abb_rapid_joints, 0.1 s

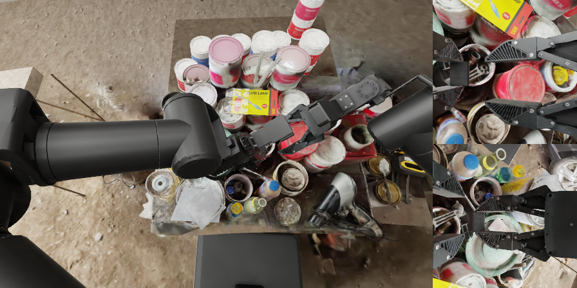R joints -50 -29 53 -104 5 26 84, 402 46 297, -21 54 -82, 85 52 13, 54. L joints 78 120 65 -134 90 41 22, 381 94 273, 38 -42 -83, -85 -51 -13, 35. Camera 171 204 845, 35 2 -94, 9 -100 1
T_ROB_R: MoveAbsJ [-49.6,-29.5,53.5,-104.1,4.5,26.2,83.7], vmax, fine, tool0;
T_ROB_R: g_MoveTo 53.6;
T_ROB_L: MoveAbsJ [78.4,119.5,65.0,-134.3,90.1,41.0,22.3], vmax, fine, tool0;
T_ROB_L: g_MoveTo 35.2;

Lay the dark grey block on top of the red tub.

T_ROB_R: MoveAbsJ [-50.9,-29.9,54.8,-103.7,3.6,25.8,83.0], vmax, fine, tool0;
T_ROB_R: g_MoveTo 53.3;
T_ROB_L: MoveAbsJ [78.4,119.9,65.0,-134.5,90.0,41.0,22.2], vmax, fine, tool0;
T_ROB_L: g_MoveTo 24.3;
